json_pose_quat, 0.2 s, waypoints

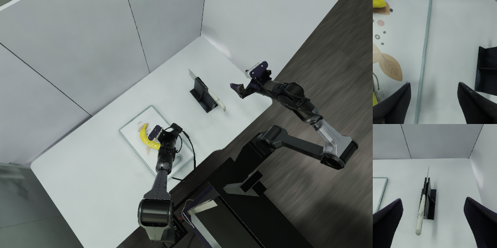R 251 -297 340, 79 3 -61, 4 -100 -1, 79. L 320 13 98, 44 -38 -81, 12 -87 47, 62. Camera 75 134 1095, 22 -19 -96, -64 -77 0
{"right": {"position": [0.251, -0.297, 0.340], "rotation": [0.011, -0.897, -0.015, -0.442], "gripper": 0.079}, "left": {"position": [0.320, 0.013, 0.098], "rotation": [0.227, 0.946, 0.113, 0.204], "gripper": 0.062}}

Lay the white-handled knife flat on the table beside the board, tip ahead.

{"right": {"gripper": 0.080}, "left": {"position": [0.309, -0.020, 0.114], "rotation": [0.305, 0.920, 0.131, 0.210], "gripper": 0.063}}
